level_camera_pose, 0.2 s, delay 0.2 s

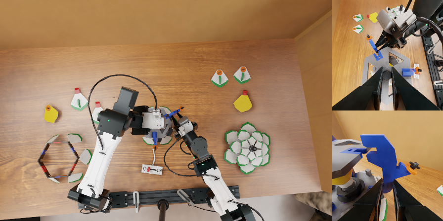R 51 947 95, -50 24 83, 85 -2 52, 19. L -34 866 62, 62 79 -3, -1 -3 -100, 16. Camera 1115, 1 99 12, 100 -1 0
R513737274450524583585498552019 L492716266562579497499497400016

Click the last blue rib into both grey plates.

R512737274451523584586497552000 L492716265562579497499497400014
